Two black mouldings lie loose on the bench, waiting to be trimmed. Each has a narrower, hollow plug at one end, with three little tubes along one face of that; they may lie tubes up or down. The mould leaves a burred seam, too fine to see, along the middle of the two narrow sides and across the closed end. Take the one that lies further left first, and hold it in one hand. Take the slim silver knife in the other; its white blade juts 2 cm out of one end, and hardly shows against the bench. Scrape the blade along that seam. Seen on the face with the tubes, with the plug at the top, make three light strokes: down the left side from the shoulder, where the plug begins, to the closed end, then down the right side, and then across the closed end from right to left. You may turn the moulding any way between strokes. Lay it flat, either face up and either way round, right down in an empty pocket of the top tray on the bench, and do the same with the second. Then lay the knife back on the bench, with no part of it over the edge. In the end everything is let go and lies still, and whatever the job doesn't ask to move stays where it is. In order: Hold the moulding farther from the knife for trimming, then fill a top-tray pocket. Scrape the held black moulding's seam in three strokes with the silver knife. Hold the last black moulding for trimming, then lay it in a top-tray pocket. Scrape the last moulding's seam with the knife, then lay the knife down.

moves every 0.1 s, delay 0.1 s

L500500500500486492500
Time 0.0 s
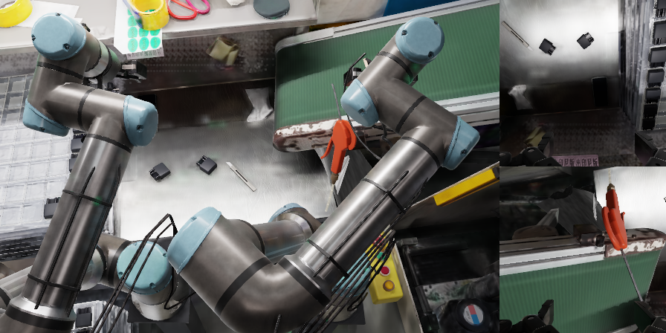C559 R570696423501588547400500502088 L425690424503586550400503501088

L500500500499472483500
L500500500499458475500
L500500500499449470500
L500500500499459476500
L500500500499471483500
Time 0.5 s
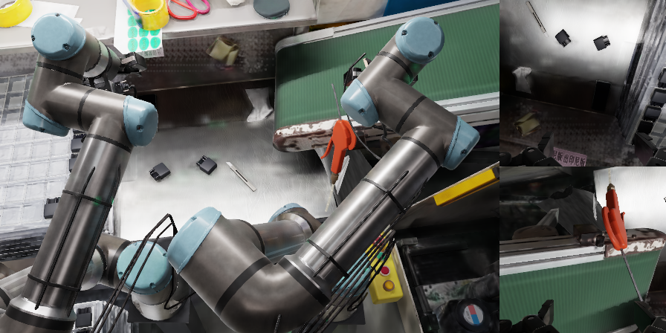C559 R570696423501588547400500502088 L425690424503586550406520472088

L500500500499483490500
L500500500500492495500
L500500500500496498500
hold
hold
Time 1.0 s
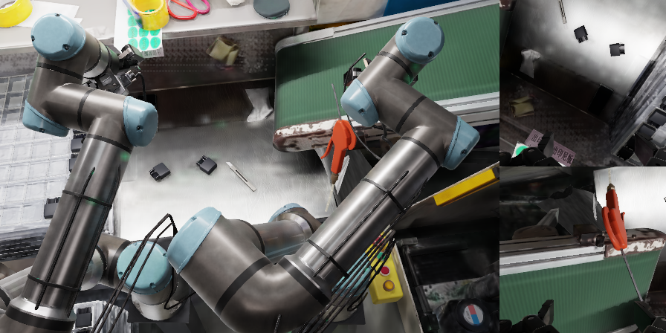C559 R570696423501588547400500502088 L425690424503586551416530454088

L500502501500499500500
L501507503499497499500
L502515506497494497500
L503524509496490494500
L504535513494485492500
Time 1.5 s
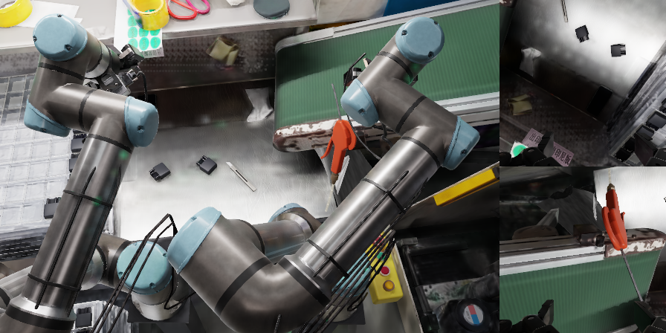C559 R570696423501588547400500502088 L425691425502587550418530451088

L505545515492480490500
L505555516490475488500
L505564517489470487500
L504572516488466486500
L503578514487463486500
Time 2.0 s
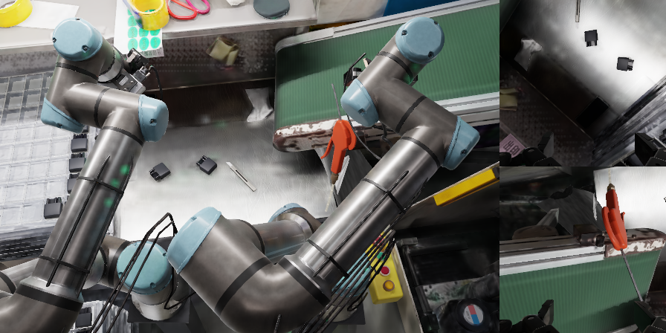C559 R570696423501588547400500502088 L426705429502590543435534432088

L502584511486460485500
L501588507486458486500
L500591502485456486500
L499592498485454487500
L497592493485453489500
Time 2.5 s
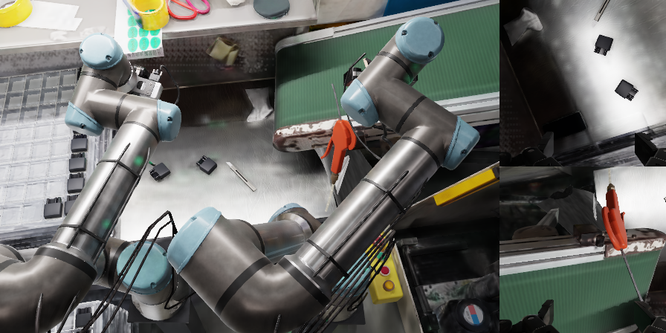C559 R570696423501588547400500502088 L427730433500595530475529408088

L496590488485453490500
L495587483486454492500
L495583480486456493500
L494578477487458494500
L494571475488461495500
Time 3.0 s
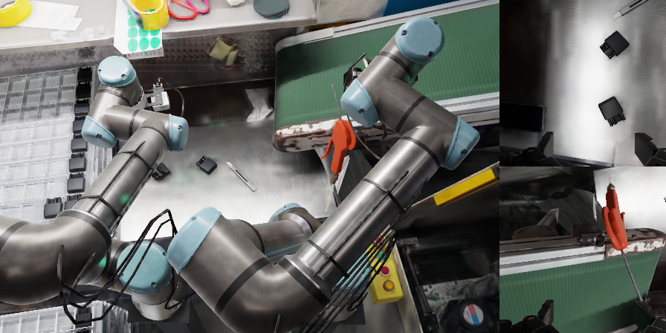C559 R570696423501588547400500502088 L426757429500599515524514404088

L494563475489464497500
L494555476490468498500
L495546478492473499500
L496537481493478499500
L497526486495484499500
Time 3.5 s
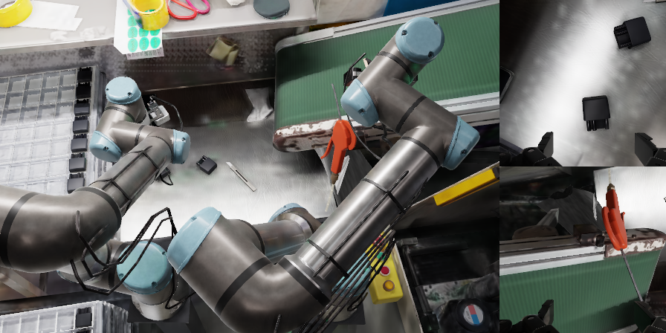C559 R570696423501588547400500502088 L424775422500600503558503418088

L498517491497490499500
L499509495498495500500
L499505497
L500503498
L500501499
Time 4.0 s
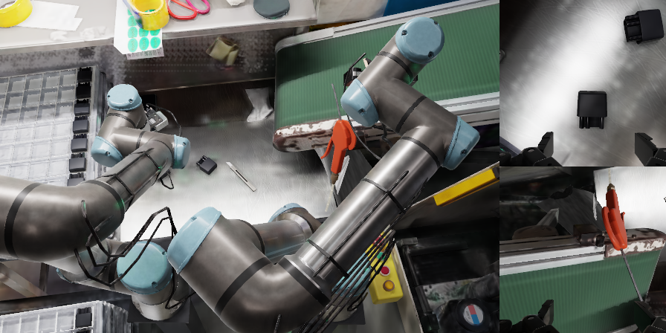C559 R570696423501588547400500502088 L424780420500600500567500425088

hold
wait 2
L500509501
L500527501
L500544500500502500500
L500548499
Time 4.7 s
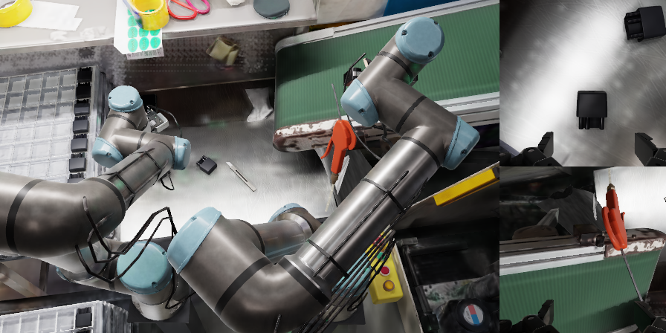C559 R570696423501588547400500502088 L424783419500600500566500425088

L500539498
L500526498
L500514499
L500507500
L500503500
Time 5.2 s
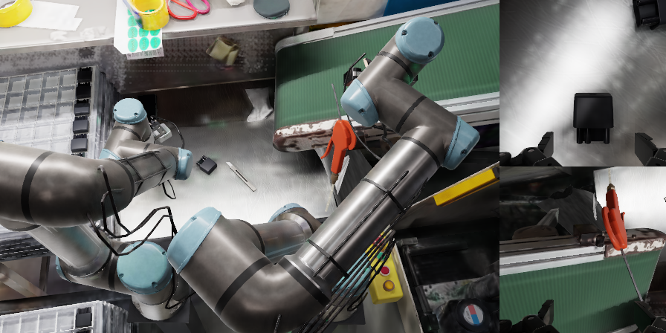C559 R570696423501588547400500502088 L424793419500600499565500424088

hold
hold
hold
hold
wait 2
L500499500500500500460
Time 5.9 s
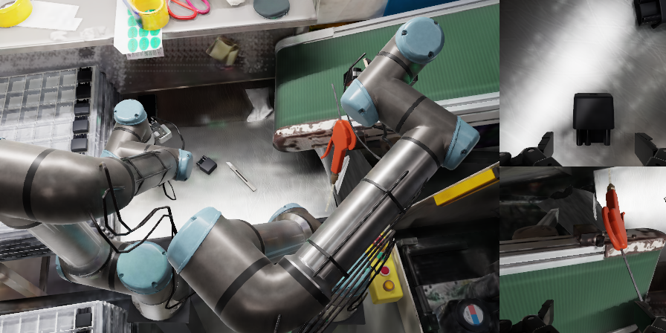C559 R570696423501588547400500502088 L424794419500600500565500424088

L500499501500500500460
L500499501501500500460
hold
L500500501501500500460
L500500500500500500460
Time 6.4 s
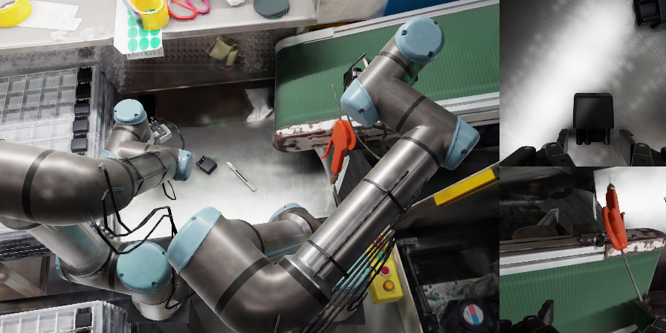C559 R570696423501588547400500502088 L424794419500600500565500424053

L499501499500500500460
L500501499500500500460
L500501499500500500464
L500501499500500500464
L500501499499500500464
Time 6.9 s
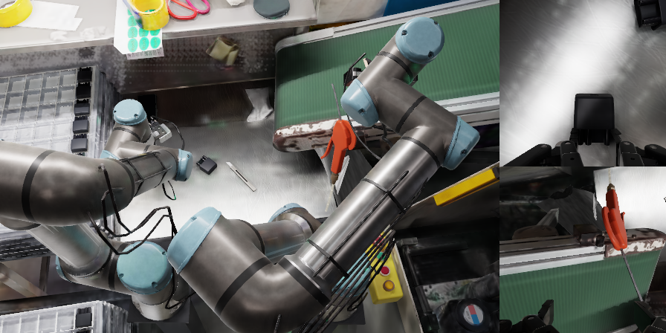C559 R570696423501588547400500502088 L424794419500600501565501424036

hold
hold
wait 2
L498490496
L497478492499499499490
L491457486497497496490
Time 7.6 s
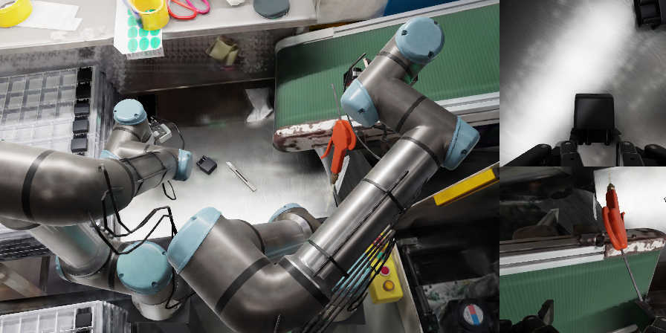C559 R570696423501588547400500502088 L424793419500600500565500424036

L486439481496494494490
L478427476494492492490
L473419473493490491490
L477436478495492493490
L473435477494492492490
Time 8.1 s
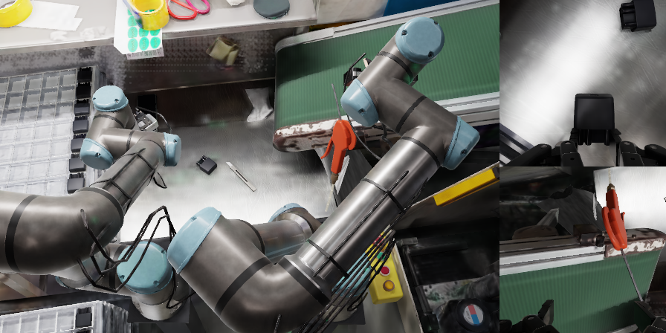C559 R570696423501588547400500502088 L419776413506600495569493428036

L470434476494491492490
L464429474493491491490
L459425471493490491490
L467441477494492493490
L464440476494492492490
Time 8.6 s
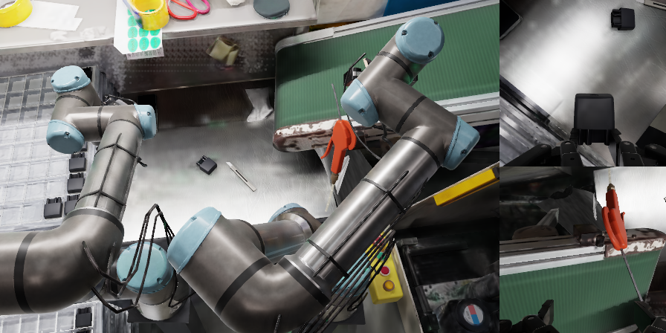C559 R570696423501588547400500502088 L409756406515598490574482436036

L462439476494491492490
L457434474494490491490
L452429472493490490490
L462444478494492492490
L460443477494492492490
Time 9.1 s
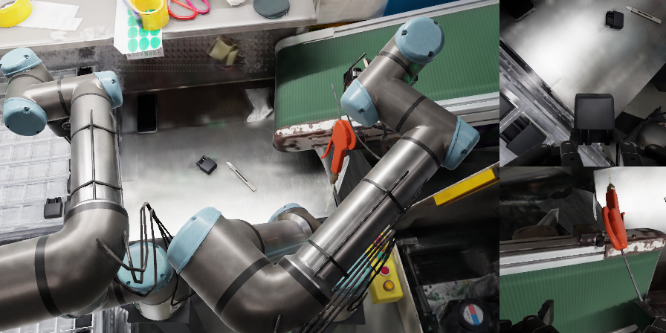C559 R570696423501588547400500502088 L397738399524596485578472444036

L458442476494491492490
L453437474493490491490
L448432472493490491490
L459447477494492493490
L472463484496495495490
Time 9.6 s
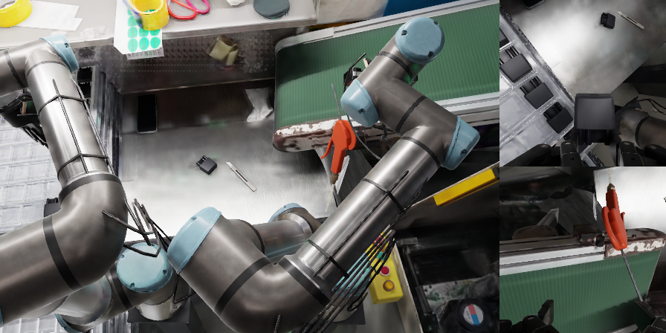C559 R570696423501588547400500502088 L384720392533592481580462454036

L484478490498497497490
L492489495
L496494497
L498497499
hold
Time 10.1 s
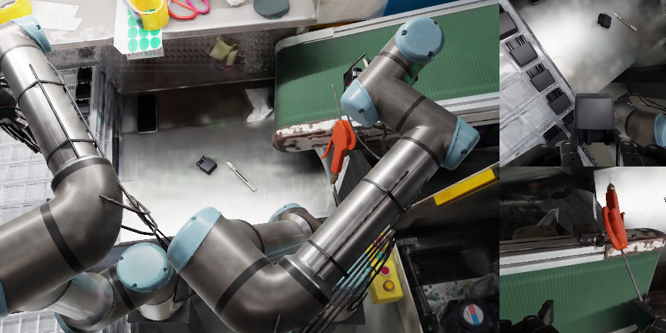C559 R570696423501588547400500502088 L379713389537591480580458458036

hold
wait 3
R497500501500498499500
R488499502499492498500
R475499504497483495500
R458498505496472492500
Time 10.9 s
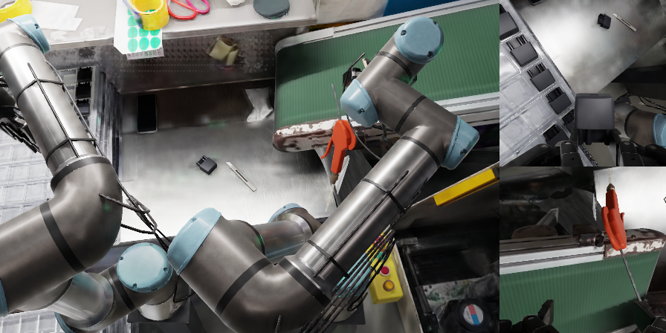C559 R569696423500589547400501500088 L378712389537591480580458458036

R441497505495460489500
R425496503494450486500
R412495499494440483500
R401494493494432481500
R393493486494426479500
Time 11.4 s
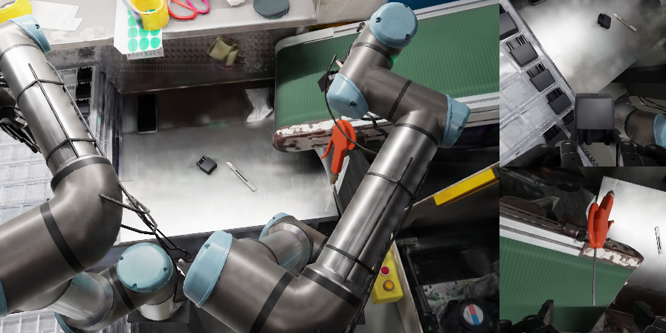C559 R551695424493591540410511458088 L379712389537591480580458458036

R389493479495422478500
R387493471496420478500
R390493464498420478500
R395493458499422480500
R403493454500426481500
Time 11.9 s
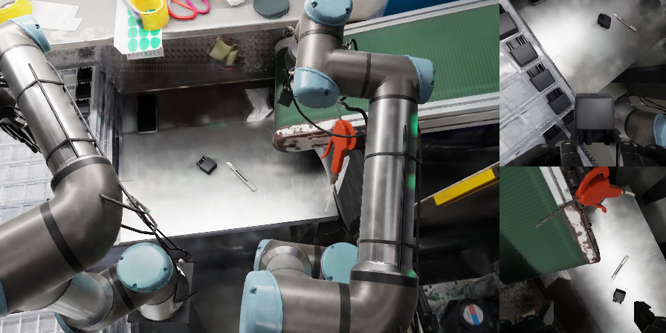C559 R518693418487596526471522407088 L379712389537591480580458458036

R414494453500433483500
R427495455501441485500
R442496461501452488500
R458497470501464492500
R473498480500477495500
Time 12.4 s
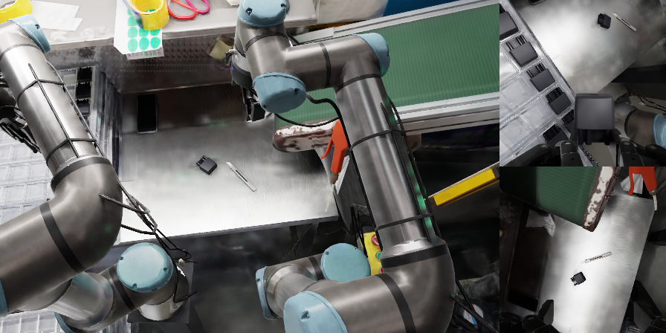C559 R493692406488598518539521410088 L379712389537591480580458458036

R485498488500487497500
R492499494500493498500
R496499497500497499500
R498499498
R499500499
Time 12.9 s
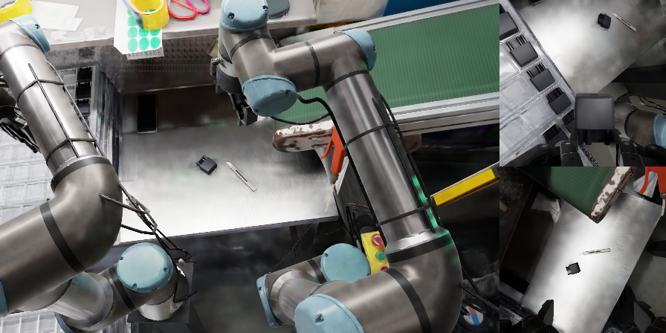C559 R488691402489598516553520417088 L378712389537591480580458458036

hold
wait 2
R500501501500499500500
R500505504500497499500
R500511507500494499500
R499519512500490498500
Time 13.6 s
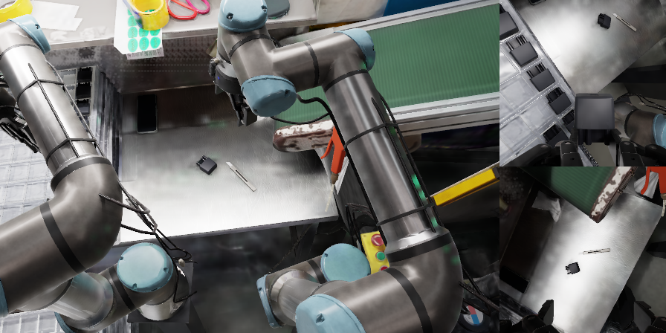C559 R488691402489598516554519418088 L378712389537591480580458458036

R499527516500486497500
R499536520500481496500
R499544523500477495500
R499551525500473494500
R500558527500470493500
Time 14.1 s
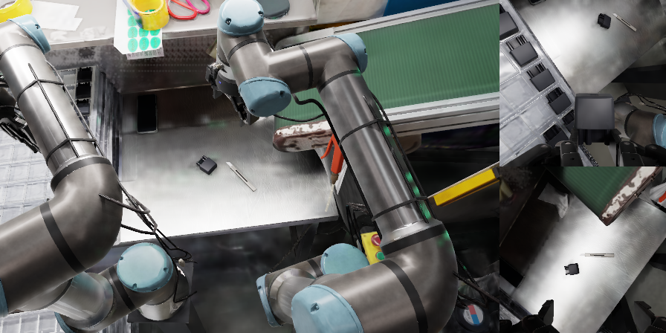C559 R487700406490598515567517428088 L378712389537591480580458458036

R501564527500467493500
R503570526500464493500
R504574524499462493500
R506578522499460493500
R507580518499459493500
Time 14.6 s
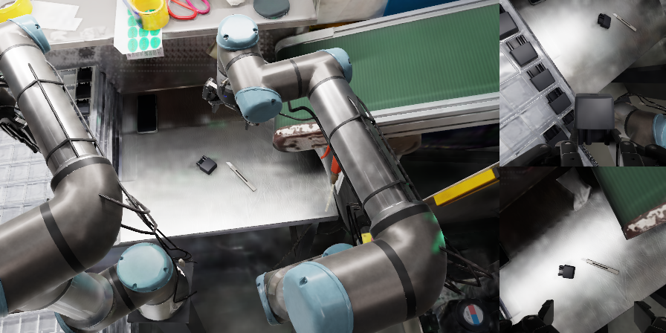C559 R488719414493599511589511456088 L378712389537591480580458458036

R509582515498458493500
R510582511498458494500
R512581507498458494500
R513580503498458495500
R514577499497459495500
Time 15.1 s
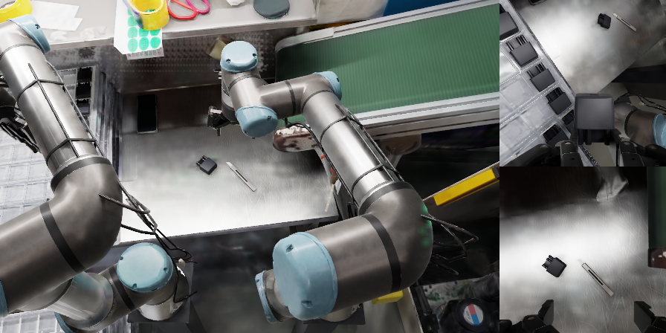C559 R490743419496600507600504498088 L378712389537591480580458458036

R514573495497460495500
R514569492497462496500
R514564490497464497500
R513558489497467497500
R513552488498470498500
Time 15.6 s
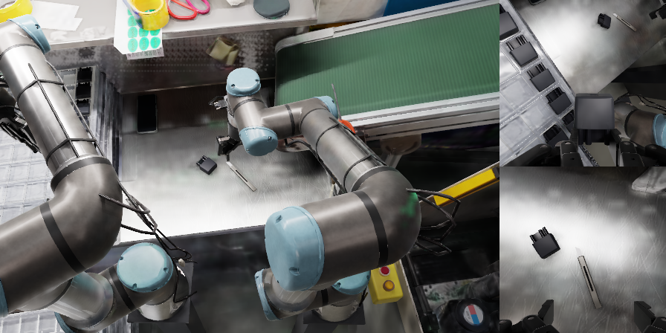C559 R494765417498600503592500539088 L378712389537591480580458458036

R512545488498474498500
R510538489498478499500
R508530490498483499500
R506521493499488499500
R504513495499492499500
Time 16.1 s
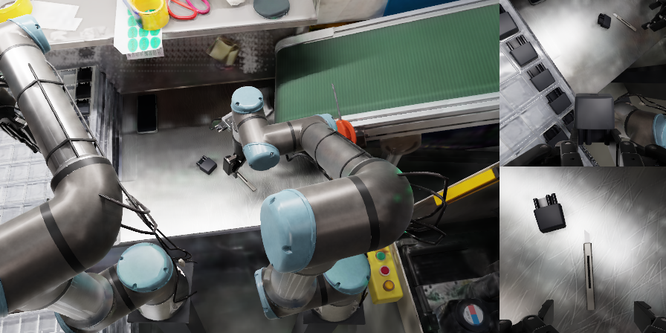C559 R497777414500600501579500562088 L378712389537591480580458458036

R503508497500496500500
R502504499
R501503499
R501501500
hold
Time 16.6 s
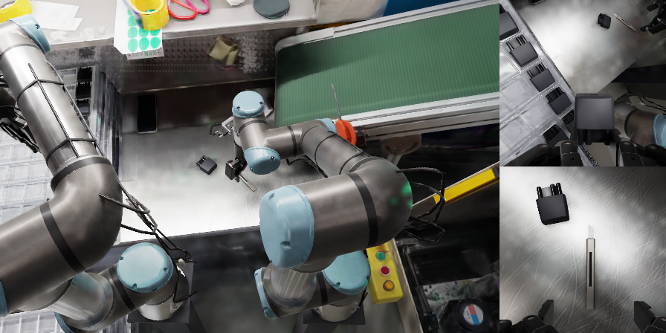C559 R498780413500600500575500566088 L378712389537591480580458458036

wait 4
R500510501
R500533501
R500555500
R500561498
R500549498
